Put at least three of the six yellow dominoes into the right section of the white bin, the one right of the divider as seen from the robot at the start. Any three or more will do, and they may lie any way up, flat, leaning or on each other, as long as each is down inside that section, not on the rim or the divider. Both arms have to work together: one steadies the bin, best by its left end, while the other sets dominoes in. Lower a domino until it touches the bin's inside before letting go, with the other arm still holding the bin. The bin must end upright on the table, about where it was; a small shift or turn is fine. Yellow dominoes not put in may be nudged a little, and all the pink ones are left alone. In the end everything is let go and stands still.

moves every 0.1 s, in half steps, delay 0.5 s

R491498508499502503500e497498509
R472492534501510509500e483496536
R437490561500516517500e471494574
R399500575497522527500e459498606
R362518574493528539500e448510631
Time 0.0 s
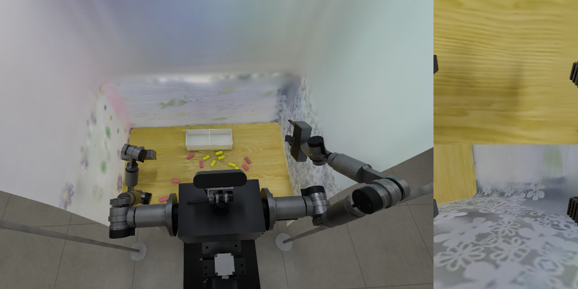C562 R590742397492562578499421562092e610641293 L402807386500596528600499506092e397790327

R330540560485532549500e441526646
R311562534476538556500e437544651
R309578499465544558500e437562644
R317586468457548557500e438576631
R339584446452546550500e443582610
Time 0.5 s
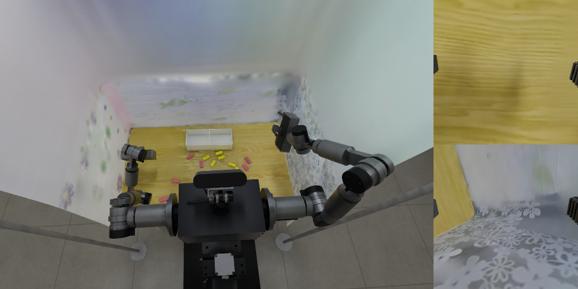C562 R569742412491561579525425561092e603643312 L402807386500596528600499506092e397790327

R370572435454542539500e453576586
R407552440462534529500e462562561
R447532462475520517500e477538533
R483516485491508504500e489516512
R498504497
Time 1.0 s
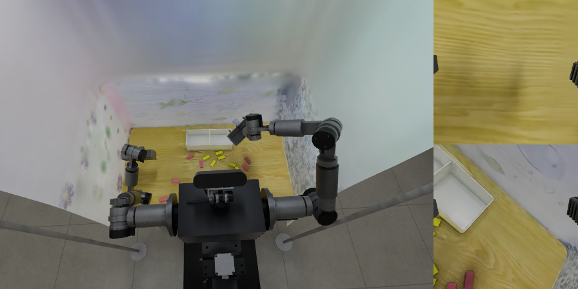C562 R524758412484576564574467558092e590655344 L402807386500596528600499506092e397790327

hold
hold
hold
L507502507e504500502
L525506526499500498500e514496513
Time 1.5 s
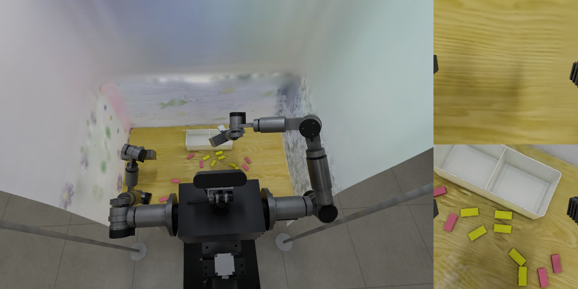C562 R507767402481586548589494545092e583667356 L402807386500596528600499506092e397790327

L549512549499498496500e527492525
L572516569498498494500e541488535
L590520581e551482542
L605518588e556476546
L613516589503500501500e559470547
L615510585505502504500e561466545
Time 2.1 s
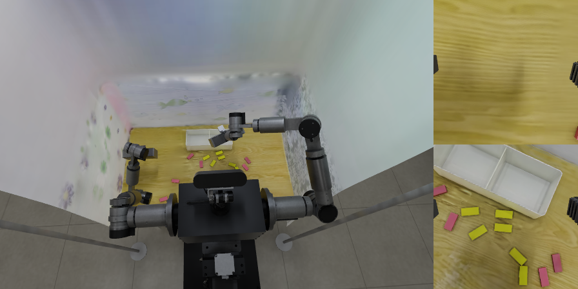C562 R507767402481586548589494545092e583667356 L406809391500596528600498507092e400789330

L610504577507504507500e561464543
L600500567507504507500e557464536
L585498556507504507500e548466530
L563496542507504507500e535474519
L536496524505502504500e520484511
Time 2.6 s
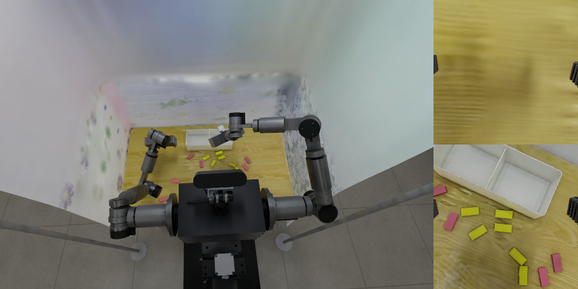C562 R507767402481586548589494545092e583667356 L430814411501596527600497507092e412784340

L513498508e507496503
hold
hold
hold
hold
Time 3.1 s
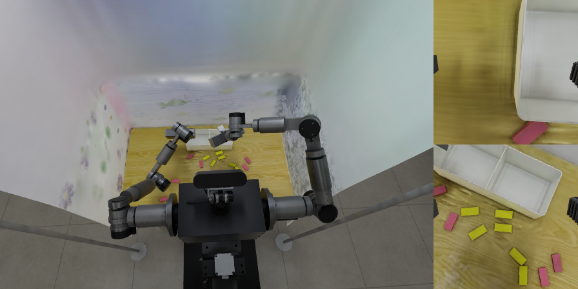C562 R507767402481586548589494545092e583667356 L452814426496594533600503504092e424776348

R501504502e502504503
R502514503498494497500e501512512
R503528505494488492500e500524522
R505544504492486488500e500536532
R508558504490482485500e501548540
R512570504487476485500e504558544
R516582501486474483500e505566545
R519590496485472481500e504576544
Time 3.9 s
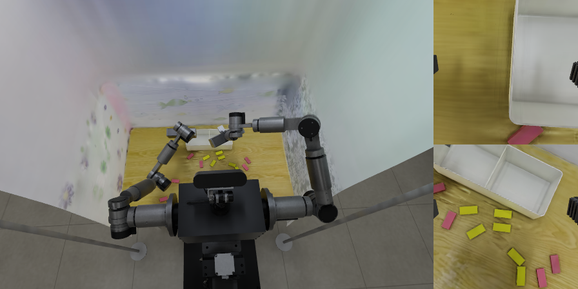C562 R507769402482586547587492548092e583669358 L452814426496594534600503504092e425776348

R524598488482470481500e505582543
R527602483480468482500e506586537
R528604478480468485500e507586531
R531602471478470486500e505584525
R533598467479470488500e504582519
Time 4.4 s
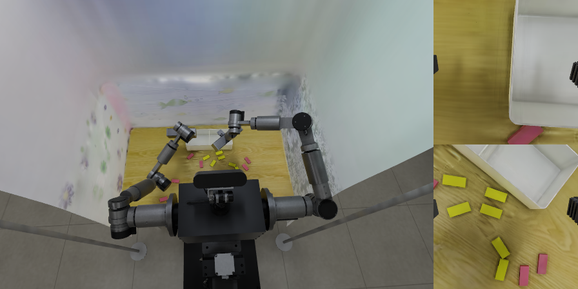C562 R510787403486593534573486566092e583683368 L452814426496594534600503504092e425776348

R532590466480472489500e505576514
R529578465483476490500e504568509
R524564468485482493500e502556506
R517546476489486495500e502542503
R511526485493492497500e501524502
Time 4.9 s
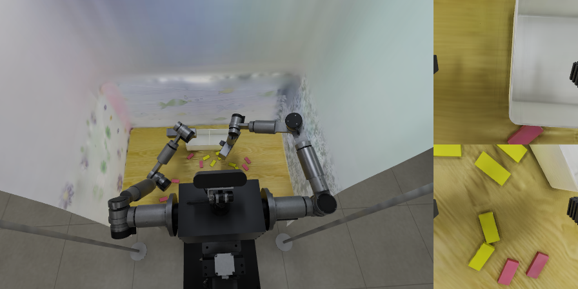C562 R518815397494599512545492589092e585706377 L452814426496594534600503504092e425776348

R504510495e500510500
hold
hold
hold
hold
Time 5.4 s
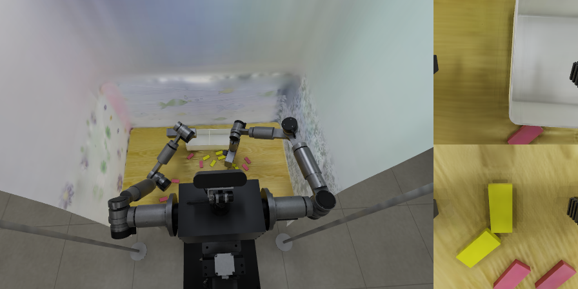C562 R524830391499600500530500595092e586719378 L452814426496594534600503504092e425776348

R502500499500502500500e500500500
R502500496500508500500e500496500
R504500495500518500500e502492499
R507500493500526500500e504490499
R510498490500532500500e507486500
R514498488501538502500e508484502
R515500487503540501500e510482500
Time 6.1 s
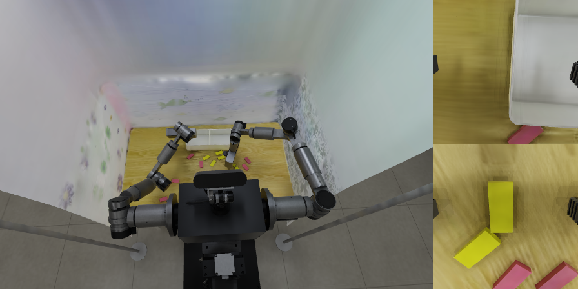C562 R525830390500600500533500595092e586719379 L452814426496594534600503504092e425776348

R518500487500542500500e507482500
R519500485500542500500e507480500
R520498486500542500500e507480500
R519498485500540500500e507482500
R517500486500536500500e507486500
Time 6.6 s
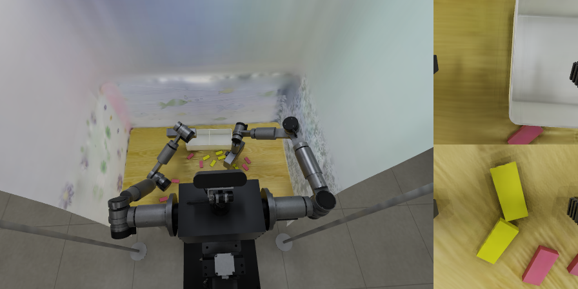C562 R528830387499600501561500579092e588716379 L452814426496594534600503504092e425776348

R514500488497528499500e504488499
R512500492497522499500e504490499
R507500495500514500500e503494501
Re502498499
hold
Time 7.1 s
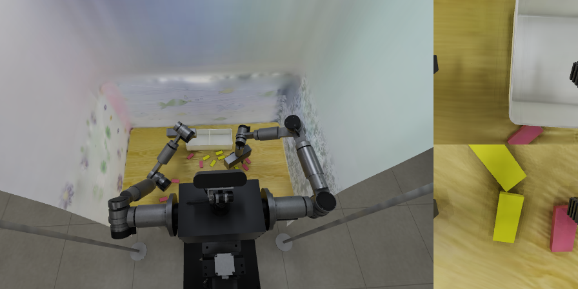C562 R532830383500600501586500551092e590712379 L452814426496594534600503504092e425776348

hold
hold
hold
R501504502500500500460 L502508503500500500481
R501506502500500500460 L505514507500500500481
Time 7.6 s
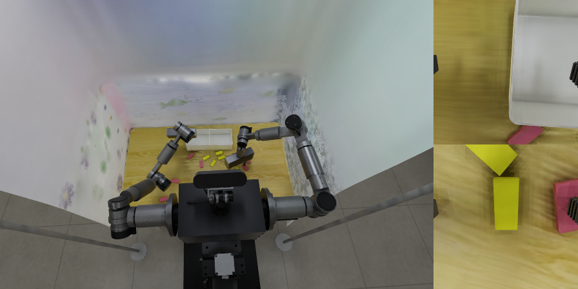C562 R534830382500600499591501542092e590710378 L452814426496594534600503504092e425776348

R501506502500500500460 L505514507500500500489
R499506503500500500467 L505514507500500500479
R498506501500500500480 L503514505500500500480
R500506500500500500492 L503512505500500500489
R501504502 L503510505
R501504502 L502510503500500500482
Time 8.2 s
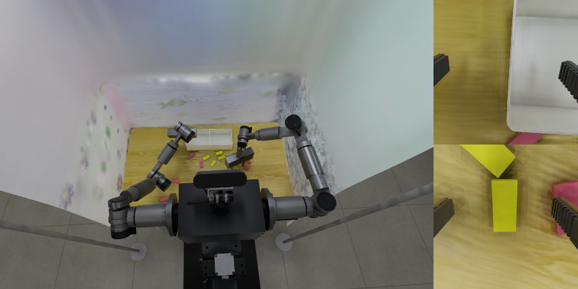C562 R534831382500600500591500542063e590711379 L453816427496594534600503504076e425776348

R498504501 L501508502500500500482
R498504501 L499508503500500500491
L499508503
R501502502 L499508503
R501502502 L499506503
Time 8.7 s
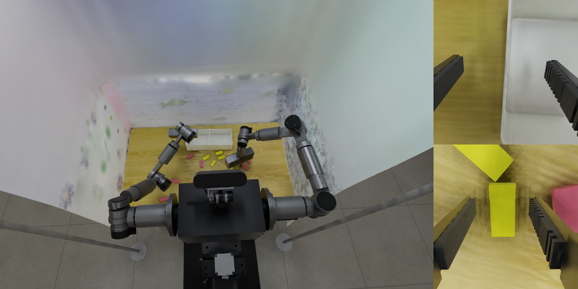C562 R534832383500600500591500541038e590712379 L454819429496594534600503504049e425776348

R500502500 L499504503
R500504500 L499504503500500500482
R500506500 L498504501500500500482
R500506500 L500504500500500500491
R500506500 L501504502
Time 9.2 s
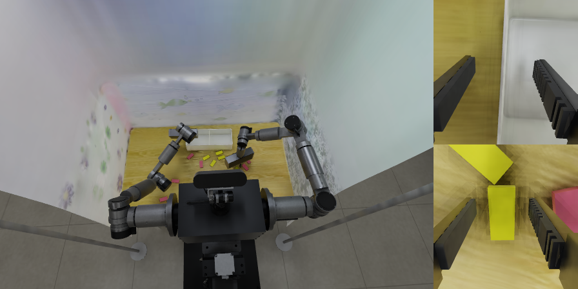C562 R534833383500600500591500541038e590712379 L454821430496594534600502503040e425776348

R500504500 L499506503
R499504498 L499506503
R499506498 L501504502
R500506500 L500504500
R500506500 L498504501
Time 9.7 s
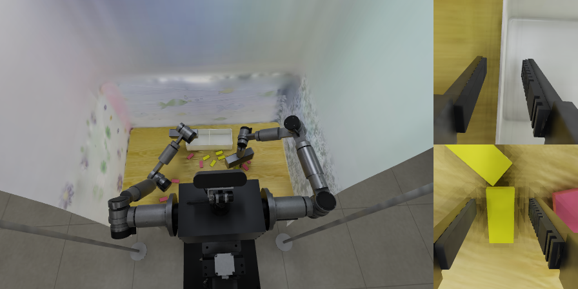C562 R534834383500600500591500541038e590713379 L454822430497594534600502503024e425776348

R500506500 L498504501
R500504500 L499504503
R500502500500500500463 L501504502500500500476
R500502500500500500463 L500502500500500500476
R500500500500500500473 L500500500500500500486
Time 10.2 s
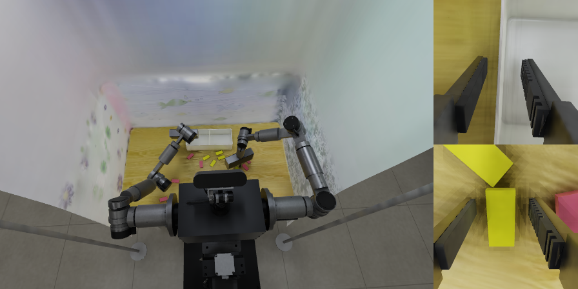C562 R534835383500600500591500541038e590714379 L454823430497594534600502503024e425776348

R500500500500500500482
R500502500500500500482
R500502500500500500482
hold
hold
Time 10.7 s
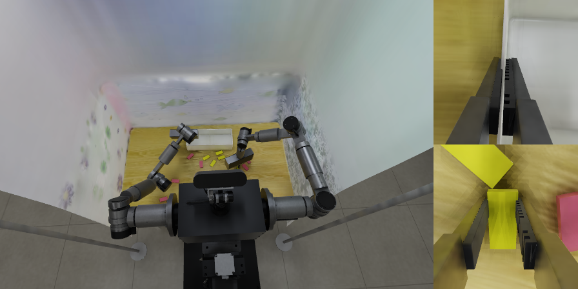C562 R534836383500600500591500541019e590714379 L454824431497594534600502503002e425776348

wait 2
R500488500
R500476500
R498472501
R499472506
R497474509500498500490
R495476511
R495476513500498500490
R496476515
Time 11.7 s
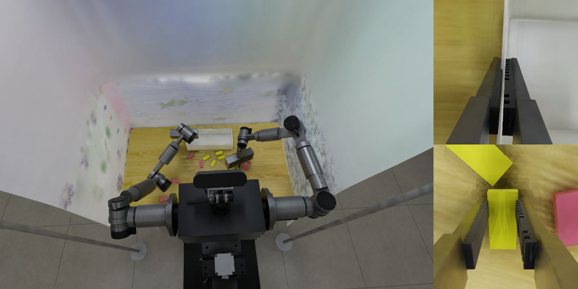C562 R534833383500600500591500542019e590713379 L454824431497594534600502503002e425776348

R494478516500498500490
R493478517
R493478517500498500490
R493480517
R497488509
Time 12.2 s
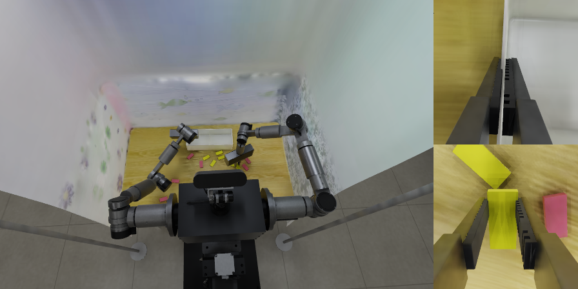C562 R533826386500600500590500544019e591709378 L454824431497594534600502503002e425776348

R499496503
hold
hold
hold
R485496520504500502490e496506501
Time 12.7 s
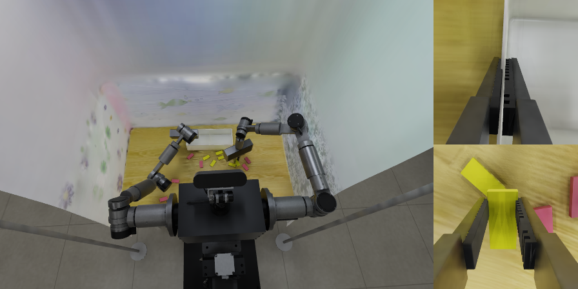C562 R532822390500600500589500545019e590707378 L454824431497594534600502503002e425776348

R450488576517508507490e484520501
R424476633531518513490e468536500
R425468662534528513490e462546497
R449470657530534511490e459550497
R478480622522532507490e465542495
R497492573512522504490e478526496
R501498526504510502490e492510498
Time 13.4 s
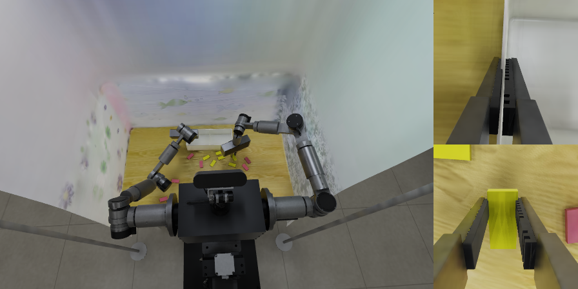C562 R523818406495599513592500539019e587711378 L454824431497594534600502503002e425776348

R501500504
hold
hold
hold
R501512502
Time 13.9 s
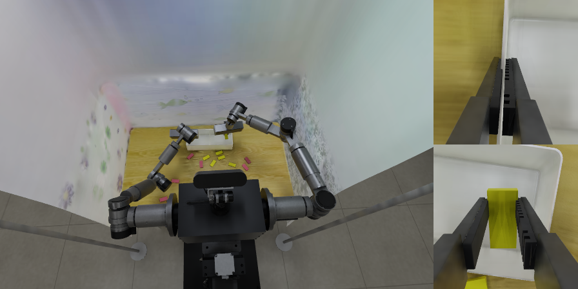C562 R517813433494595530599500517019e580719377 L454824431497594534600502503002e425776348

R501524504
R499530506
R499528506
R499528506
R499520503
R498520501
R499526503
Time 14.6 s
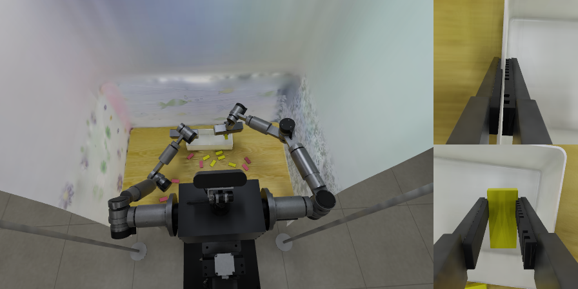C562 R516816434494595530599501516019e579721377 L454824431497594534600502503002e425776348

R499530503
R501522502
R500522500
R500526500
R500530500
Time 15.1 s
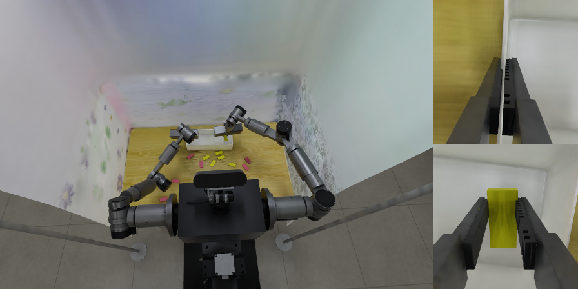C562 R516823435494595530599501516019e577726376 L454824431497594534600502503002e425776348

R500524500
R499518498
R499514498
R500512500
R501510502
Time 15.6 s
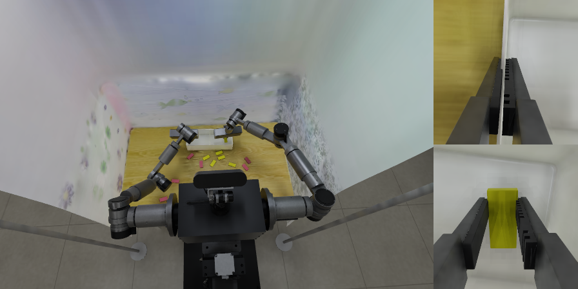C562 R516829435494595530599501516019e576730375 L454824431497594534600502503002e425776348

R500510500
R501508497
R502504499500500500514
R502502499500500500509
R499502498499500498505
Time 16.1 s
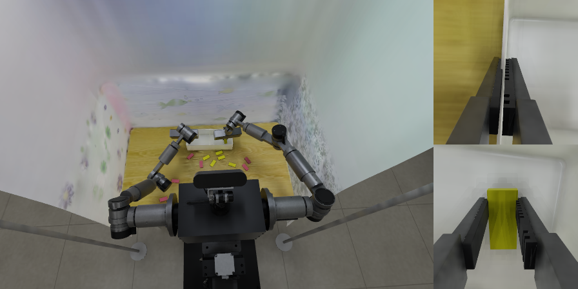C562 R516833435494595530599501517019e574732375 L454824431497594534600502503002e425776348

hold
hold
hold
hold
R500488500
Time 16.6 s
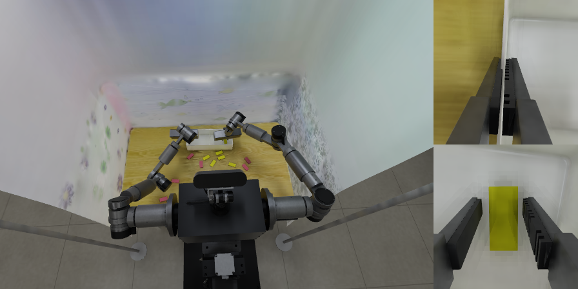C562 R516834435495595530599500517028e574733374 L454824431497594534600502503002e425776348

R500478500
R500474500501502502500
R501474502499506503500
R501472502499510503500
R499472498499512503500
R498474497499512503500
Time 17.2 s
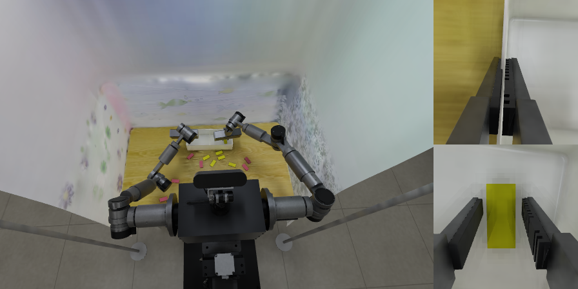C562 R516834435495595530599500517028e574733374 L454824431497594534600502503002e425776348

R497474495501512504500
R497474492501510504500
R497474492499510503500
R496476491499512503500
R495478489499512503500
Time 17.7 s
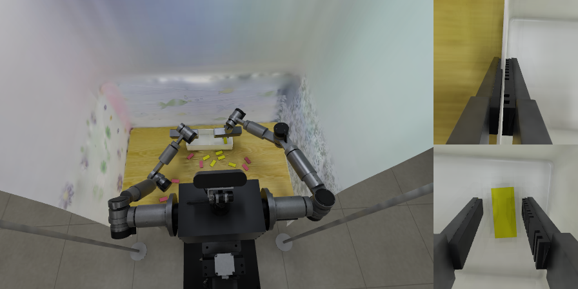C562 R516826434495595530600503508028e576728376 L454824431497594534600502503002e425776348

R493478486498512504505
R491478484499512506505
R491478484501512504500
R493478486499512503500
R494478485499512503500
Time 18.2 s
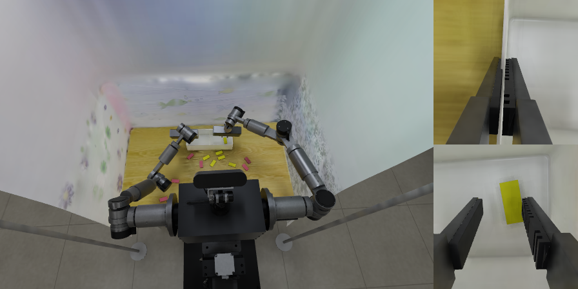C562 R515820432495595530600506497028e577723376 L454824431497594534600502503002e425776348

R495482486499510503500
R493482486499510503500
R493480486499512503500
R491478484501512504500
R491478484499512506500
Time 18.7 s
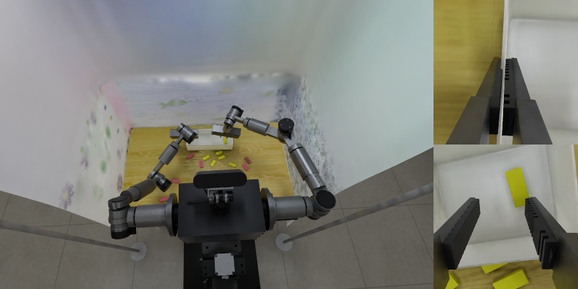C562 R513814427495595530598510485032e578719377 L454824431497594534600502503002e425776348

R491478484498512504500
R494482487499510503500
R495490493
hold
hold
